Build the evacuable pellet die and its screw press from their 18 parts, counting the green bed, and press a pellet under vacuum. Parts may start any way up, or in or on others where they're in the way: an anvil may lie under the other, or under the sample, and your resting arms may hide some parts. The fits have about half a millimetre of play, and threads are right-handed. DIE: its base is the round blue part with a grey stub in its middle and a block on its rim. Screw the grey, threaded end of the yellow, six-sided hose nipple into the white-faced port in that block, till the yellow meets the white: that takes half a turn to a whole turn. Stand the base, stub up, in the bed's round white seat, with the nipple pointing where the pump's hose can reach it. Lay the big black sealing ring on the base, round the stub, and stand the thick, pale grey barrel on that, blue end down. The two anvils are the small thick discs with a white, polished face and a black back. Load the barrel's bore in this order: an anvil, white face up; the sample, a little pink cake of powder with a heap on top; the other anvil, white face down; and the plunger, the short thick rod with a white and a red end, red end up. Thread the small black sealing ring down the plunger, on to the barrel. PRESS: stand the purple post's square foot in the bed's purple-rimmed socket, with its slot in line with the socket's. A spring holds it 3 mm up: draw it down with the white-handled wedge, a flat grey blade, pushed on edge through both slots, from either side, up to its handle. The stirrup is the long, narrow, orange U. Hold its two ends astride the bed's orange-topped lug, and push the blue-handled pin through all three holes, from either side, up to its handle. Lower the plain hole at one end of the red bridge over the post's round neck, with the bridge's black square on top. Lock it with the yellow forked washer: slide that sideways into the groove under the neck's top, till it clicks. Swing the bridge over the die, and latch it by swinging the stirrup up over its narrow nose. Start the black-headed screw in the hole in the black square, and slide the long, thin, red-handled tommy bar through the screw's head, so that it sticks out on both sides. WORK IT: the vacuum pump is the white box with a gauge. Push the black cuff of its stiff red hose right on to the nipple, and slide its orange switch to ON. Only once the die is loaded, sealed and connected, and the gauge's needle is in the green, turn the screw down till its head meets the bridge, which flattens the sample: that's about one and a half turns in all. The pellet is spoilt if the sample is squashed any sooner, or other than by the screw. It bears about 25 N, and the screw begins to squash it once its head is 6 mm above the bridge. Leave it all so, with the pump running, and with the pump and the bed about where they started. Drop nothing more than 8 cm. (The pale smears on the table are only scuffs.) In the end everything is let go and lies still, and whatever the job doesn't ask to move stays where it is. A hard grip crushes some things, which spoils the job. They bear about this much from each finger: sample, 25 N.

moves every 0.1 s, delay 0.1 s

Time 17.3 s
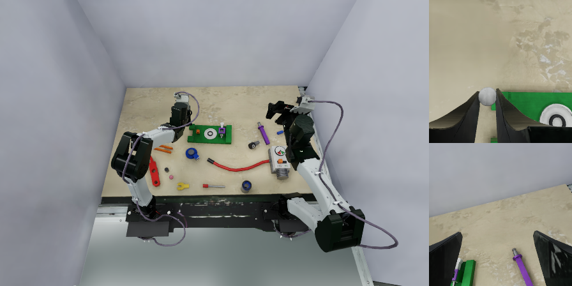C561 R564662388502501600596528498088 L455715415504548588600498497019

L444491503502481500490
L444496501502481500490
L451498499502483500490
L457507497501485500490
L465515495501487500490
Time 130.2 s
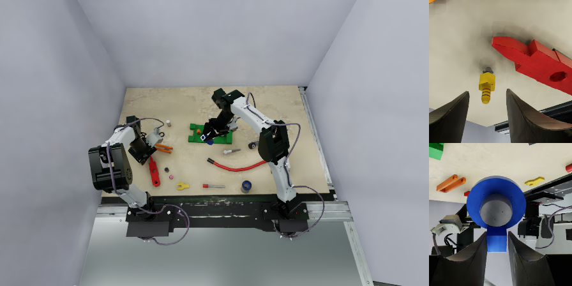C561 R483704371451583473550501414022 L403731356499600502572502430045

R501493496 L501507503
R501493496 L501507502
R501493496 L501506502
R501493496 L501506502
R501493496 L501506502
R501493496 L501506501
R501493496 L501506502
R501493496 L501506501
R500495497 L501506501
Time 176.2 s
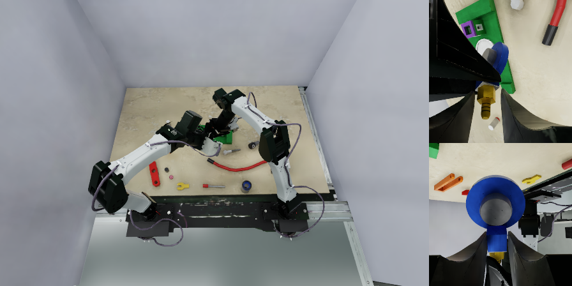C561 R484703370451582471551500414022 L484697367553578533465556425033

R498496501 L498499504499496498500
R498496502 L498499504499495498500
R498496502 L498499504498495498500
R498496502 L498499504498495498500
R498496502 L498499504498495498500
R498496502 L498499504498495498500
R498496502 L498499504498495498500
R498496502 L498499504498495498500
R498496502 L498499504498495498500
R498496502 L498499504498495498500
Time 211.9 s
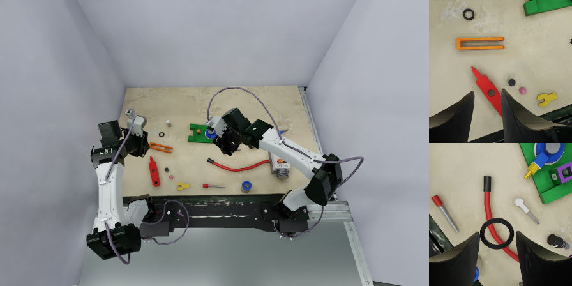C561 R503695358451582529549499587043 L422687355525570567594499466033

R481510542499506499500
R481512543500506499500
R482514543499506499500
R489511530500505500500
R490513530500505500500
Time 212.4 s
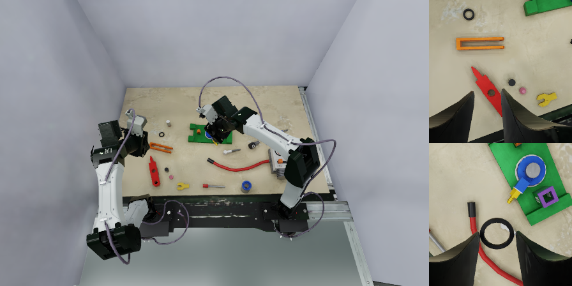C561 R495700374454583531555499583043 L422687355525570567594499466033

R491515531500504500500
R486517540500505500500
R490517532500504500500
R492521530499504499500
R493521530499504499500
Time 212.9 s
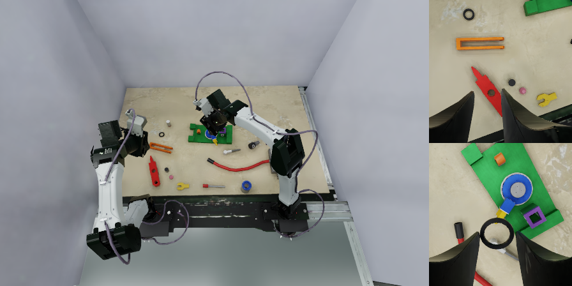C561 R492706384457584531559500581043 L422687355525570567594499466033

R490518535500505500500
R494526534499505499500
R498530528498505498500
R499523520499504499500
R498521515
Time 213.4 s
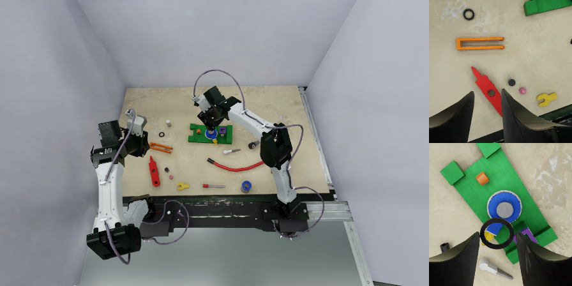C561 R489714396459585533563501578043 L422687355525570567594499466033

R498518511500502500500
R497514511
R498516510
R498516508501501500500
R498513508
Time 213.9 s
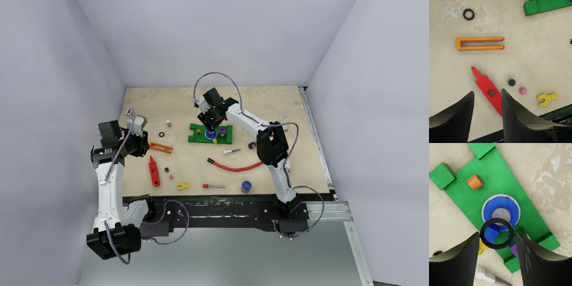C561 R489718398460586532563501577043 L422687355525570567594499466033

R499515506
R500517505500501499500
R501516504
R501518502
R502518502
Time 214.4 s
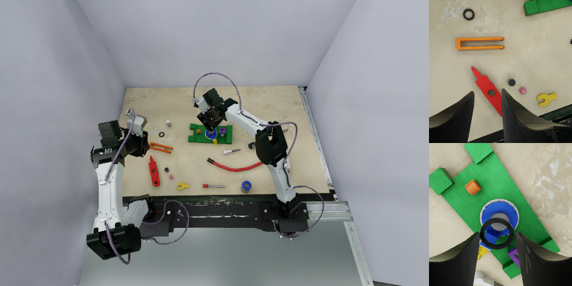C561 R488720399459585533564501577043 L422687355525570567594499466033

R502516502
R502518501499500499500
R503518500
R503519499498500498500
R504518499498500498500
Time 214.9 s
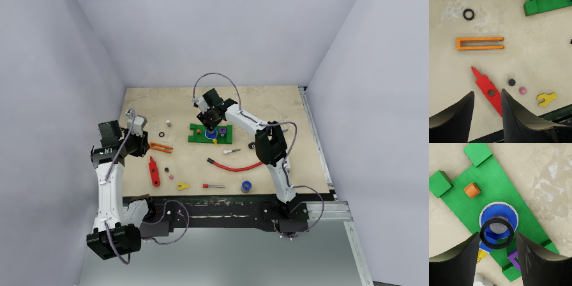C561 R488720399459585534564500577043 L422687355525570567594499466033

R504517499498501498500
R504516499
R504516499
R504516499
R504516499
R504516499
R503516499
R503515499
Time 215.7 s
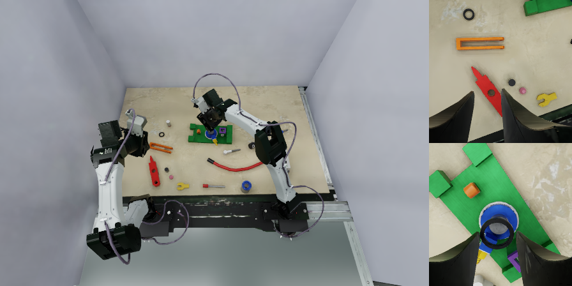C561 R488721399459585533564500577043 L422687355525570567594499466033

R503511500
R502506500
R502503501
R502503500
R502503500
R502503500
R501503500
R502503500
R501503500
R501503500
R501502500
R501502500
R501506500
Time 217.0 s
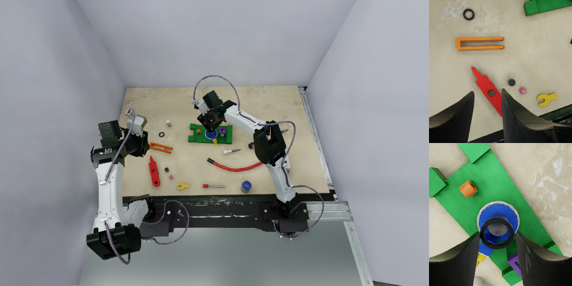C561 R488723399460586533564501577043 L422687355525570567594499466033

R501509500499500499500
R501509500
R501509500
R501509500499500499500
R501508501
R501508501499500499500
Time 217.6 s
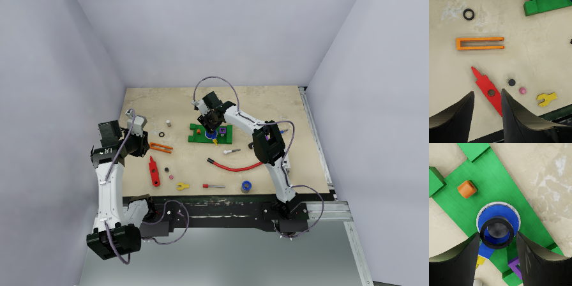C561 R488725399461586532564501577043 L422687355525570567594499466033

R502508500
R501507500
R501504500
R501503500
R501503500
R501503500
R501503500
R501504500
R501503500
R501503500
R501503500
R501504499
R501503499
R501503499
R500503500
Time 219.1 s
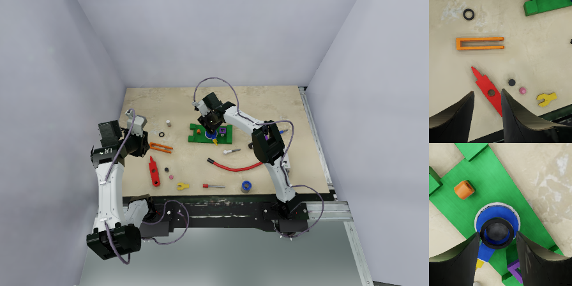C561 R489727399461587531564501577043 L422687355525570567594499466033

R500503500
R500505500
R500508500499500499500
R500508500
R501509500
R501507500
R500506500
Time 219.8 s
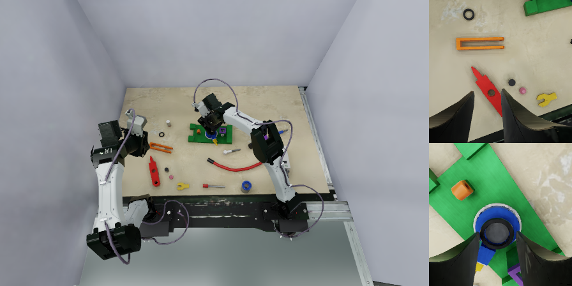C561 R489729399462587530564501577043 L422687355525570567594499466033

R501505500
R500504500
R501503500
R500502500
R501502499
R501502499
R501503499
R501502500
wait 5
R500503500
R500505500
R500505500
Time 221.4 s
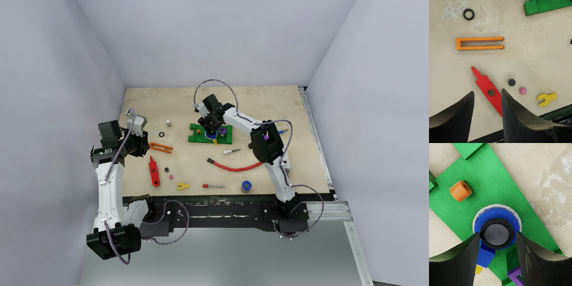C561 R489731399462587531564501577043 L422687355525570567594499466033

R499504500
R500503500
hold
hold
hold
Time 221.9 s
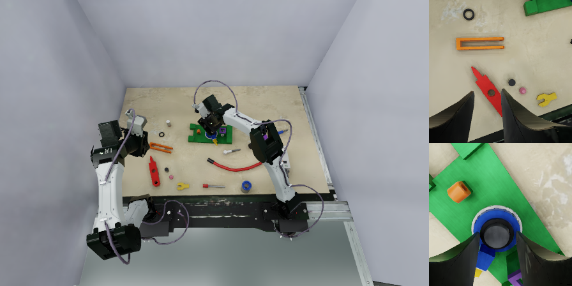C561 R489732399462587530564501577043 L422687355525570567594499466033

hold
R500500500500500500526
R500500499500500500526
R500500500500500500521
hold
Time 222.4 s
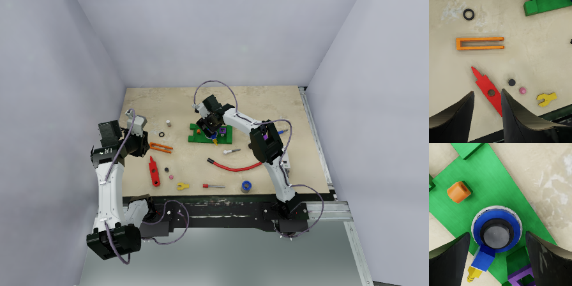C561 R489732399462587530564501577069 L422687355525570567594499466033

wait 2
R499487500502500501500
R499474500503500503500
R501456494502501503500
R502437488502502504500
R506420475499505503500
R503424480501504504500
R505420473500505504500
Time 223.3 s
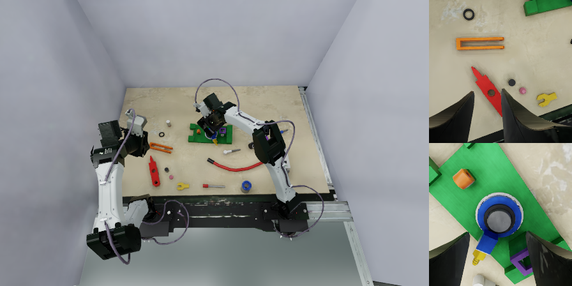C561 R491722396464588529567503574069 L422687355525570567594499466033

R506435464497506502500
R509448453493507500500
R511454448492507500500
R509464459495505500500
R514473457494506499500
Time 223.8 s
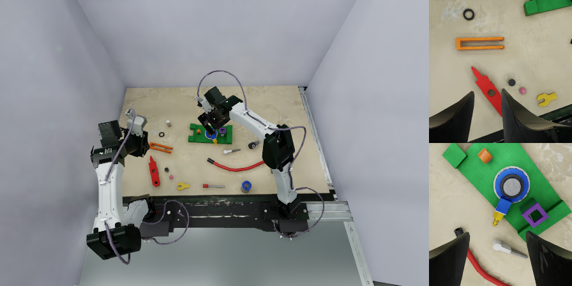C561 R494707385465590527572508569069 L422687355525570567594499466033

R516480455493507498500
R519483448491508498500
R514481457494506499500
R515479458495506500500
R517480458496507499500
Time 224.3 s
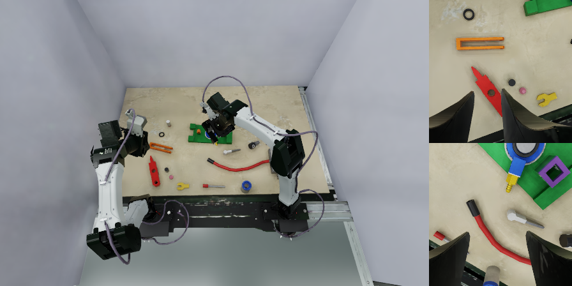C561 R499705372469593522578511562069 L422687355525570567594499466033

R522484451494508498500
R516485460495506498500
R517485460495507498500
R519488460495507498500
R526492452493508496500
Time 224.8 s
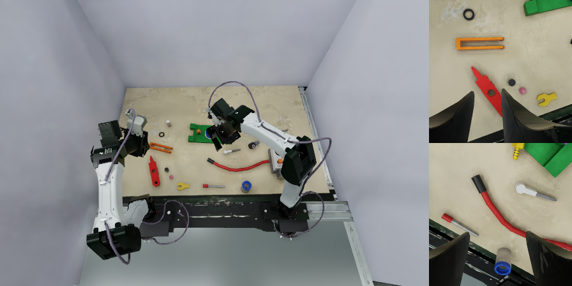C561 R505704359474595518583513554069 L422687355525570567594499466033

R521490460495506497500
R521489462496507498500
R523492461496508497500
R529496454494508495500
R522494463496506496500
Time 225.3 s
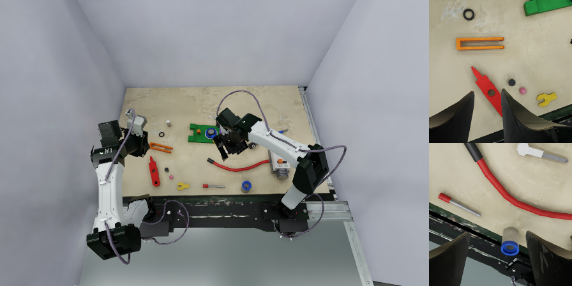C561 R513704346479597514588513545069 L422687355525570567594499466033

R523497464496507496500
R525504464496507496500
R531510458495508495500
R523504468496506496500
R519509473498506497500
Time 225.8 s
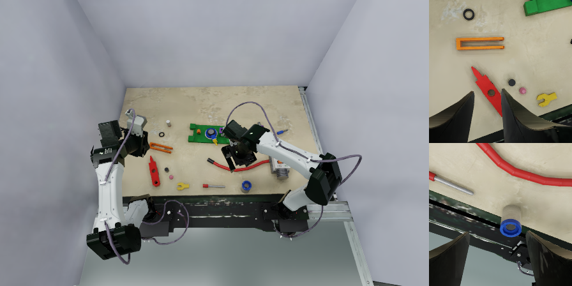C561 R522707333484598509592511537069 L422687355525570567594499466033

R517518476498506497500
R520527473497505496500
R518528476498505497500
R512524483500504499500
R507517488502503500500
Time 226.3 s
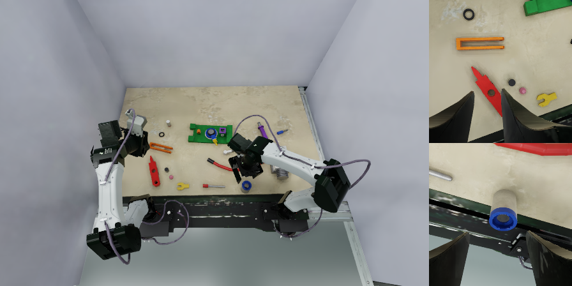C561 R529718324490599505595508531069 L422687355525570567594499466033

R504515492502502500500
R502513495
R502510497502501500500
R501510497
R500508499501500500500
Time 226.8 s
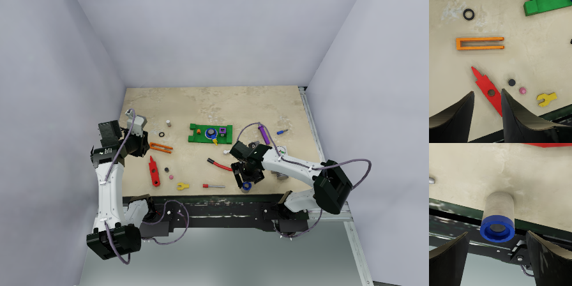C561 R531725322491599505596507528069 L422687355525570567594499466033

R500508498
R501508497
R502508497499500498500
R502507497
R502506496
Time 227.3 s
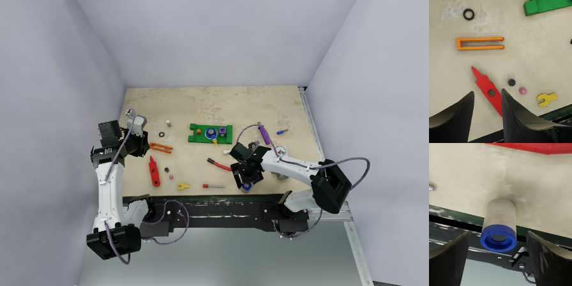C561 R530728323490599506596508528069 L422687355525570567594499466033

R503505496
R503505496
R503505496
R503503496
R503502496
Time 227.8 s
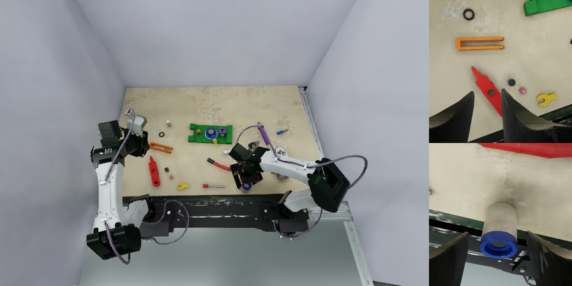C561 R530730323490599506596508528069 L422687355525570567594499466033

R504501496
R504500496499500497500
R504500495499500497500
R504500495499500497500
R504500495499499497500
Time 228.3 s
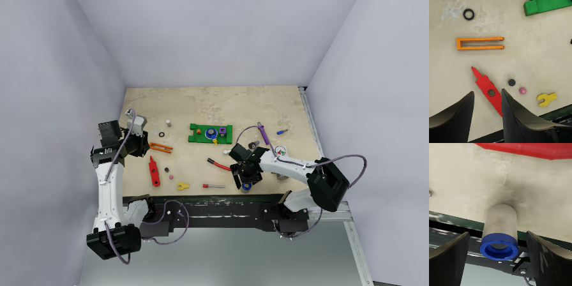C561 R530730323490599506596508527069 L422687355525570567594499466033

R504499495499499497500
R504499496499499497500
R504499496
R504499496
R504499496
R504499496
R504505496498499496500
R503510496497499495500
R503510496497499496500
R502510497498499497500
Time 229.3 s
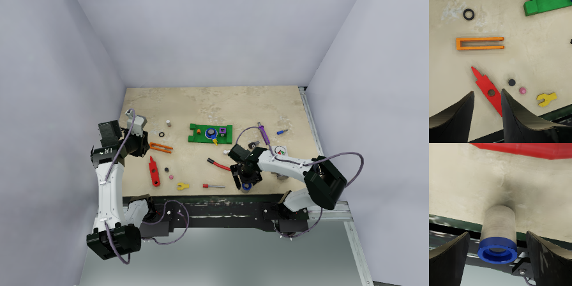C561 R530733323494600503596505527069 L422687355525570567594499466033

R501508497499499498500
R502507497
R502508496498499497500
R502507496498499497500
R502507496498499497500
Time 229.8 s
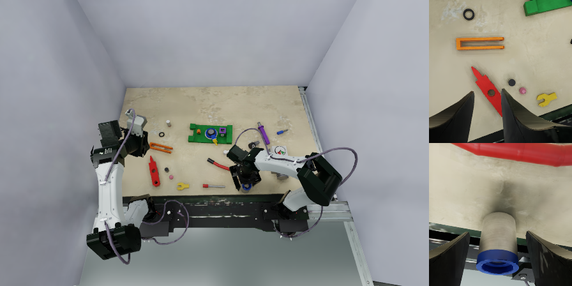C561 R530735323495600502596504527069 L422687355525570567594499466033

R502506496498499497500
R502505496
R503504496
R502502496
R503501496
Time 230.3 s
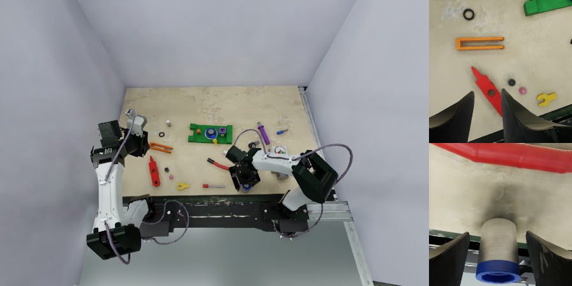C561 R530737323497600501596503527069 L422687355525570567594499466033

R503501495
R503501495
R503501495
R504501495
R504501495
R504500496
R503500496
R503500497
R503500497
R503500497
R503500497
R503500497
R503500497
R502500497
R502500498
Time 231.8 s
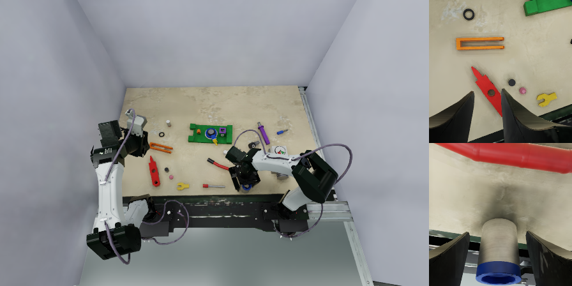C561 R530738322497600501596503528069 L422687355525570567594499466033

R502500498
R502500499
R502500499
R502500499
R502500499
R502500498
R502500498
R502500499
R502500499
R502499499499500499463
R502500499499501499463
R502500499499500499473
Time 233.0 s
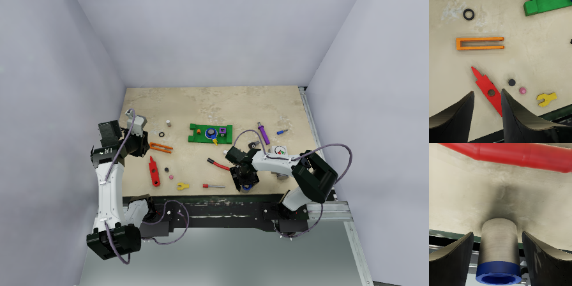C561 R530738322497600501596502528044 L422687355525570567594499466033

R501499499499500500488
R501499499499500500488
R501499499499500500488
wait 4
R500487499502500503490 L511494504498500495500
R500474500504499507490 L521489508497501489500
R493468506508499513490 L533482511494501483500
R485466512512500518490 L542476512492501478500
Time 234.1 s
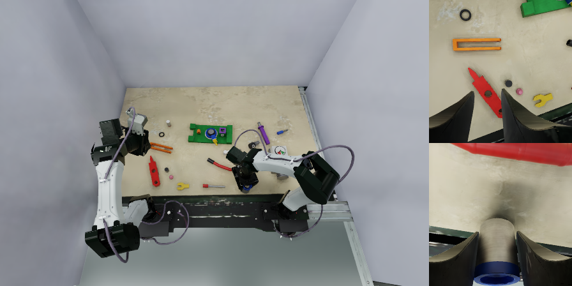C561 R531734322494600503596505528044 L426686357529570565594493466033

R484475512510499516490 L537479508493501480500
R479485517510500517490 L539479506491500479500
R472490523511501519490 L541480503489500479500
R471491524511501519490 L538481502490501481500
R464484529514501522490 L541480502488501481522
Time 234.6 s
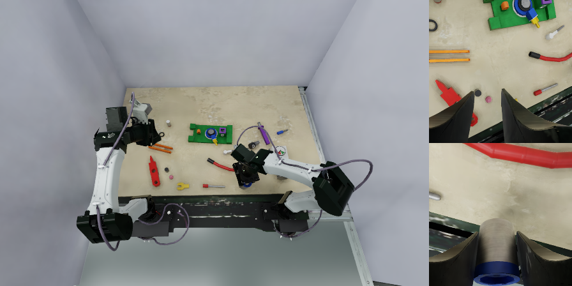C561 R527730326481597514595514528044 L439679362545568558589470466033

R460479534516501525490 L542479501486501480522
R463479531515500523490 L538481500488501483515
R462474533516500525490 L540480499486502482500
R461470535517500526490 L542480496484501481500
R465470531516500524490 L537481497486501484500
